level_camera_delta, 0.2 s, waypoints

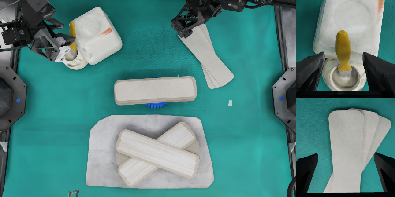R 137 729 366, 1 100 0, 79 -1 61, 70. L -223 659 317, 49 75 44, 66 0 -75, 46. Camera 811, 0 98 20, 100 0 0

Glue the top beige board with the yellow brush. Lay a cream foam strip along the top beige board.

R508517488500500500501 L505508505499500499494
